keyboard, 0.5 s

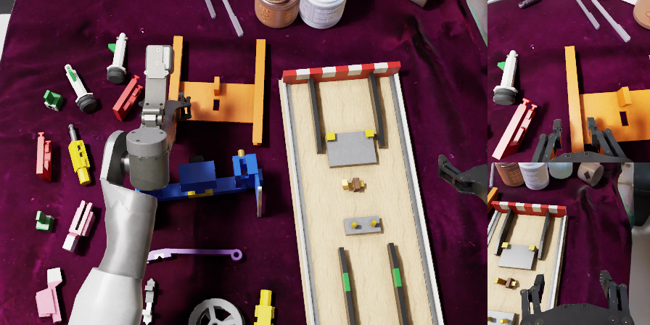R 346 939 322, -19 59 78, 97 0 24, 72. L -133 1060 475, 3 71 71, 100 0 -4, 34. Camera 1113, 0 95 32, 100 0 0

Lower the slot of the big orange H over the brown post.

L> d2 f14 w14 x1
